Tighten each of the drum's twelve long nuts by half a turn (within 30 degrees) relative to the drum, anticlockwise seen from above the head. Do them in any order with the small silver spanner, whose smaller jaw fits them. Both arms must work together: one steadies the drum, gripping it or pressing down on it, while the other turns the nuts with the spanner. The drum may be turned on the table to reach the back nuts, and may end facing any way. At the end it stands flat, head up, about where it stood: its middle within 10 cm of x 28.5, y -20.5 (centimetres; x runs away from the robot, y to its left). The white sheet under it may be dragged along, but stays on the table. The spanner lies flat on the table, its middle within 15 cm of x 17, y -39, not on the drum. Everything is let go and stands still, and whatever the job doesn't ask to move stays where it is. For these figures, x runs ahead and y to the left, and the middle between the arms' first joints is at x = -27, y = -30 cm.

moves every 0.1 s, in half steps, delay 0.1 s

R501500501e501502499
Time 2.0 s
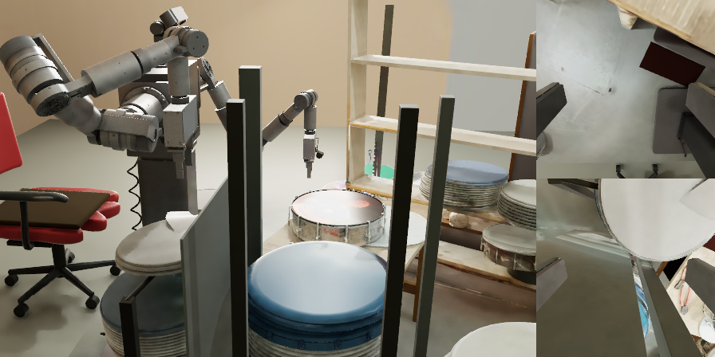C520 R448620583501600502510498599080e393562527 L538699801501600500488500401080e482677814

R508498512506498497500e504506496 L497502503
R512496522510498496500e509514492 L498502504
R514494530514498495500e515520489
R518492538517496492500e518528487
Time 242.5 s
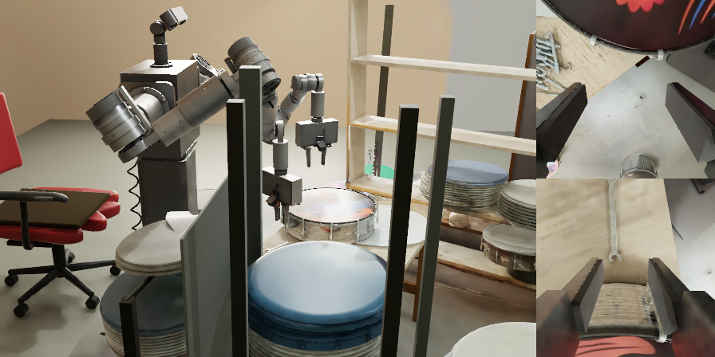C520 R508700686502600503434499575029e495572623 L541677763500600499408500460052e509645819

hold
hold
hold
hold
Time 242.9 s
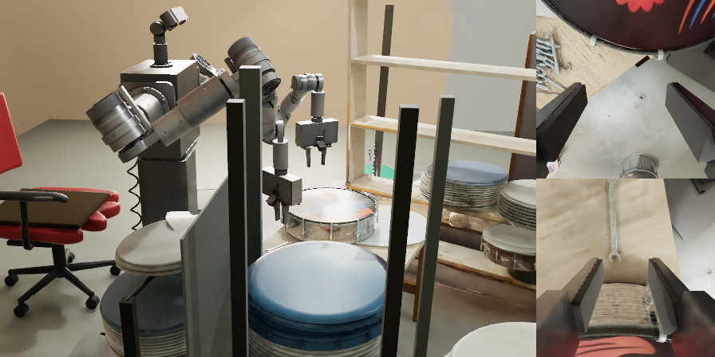C520 R508700686502600503434499575029e495572623 L541677763500600499408500460052e509645819

done
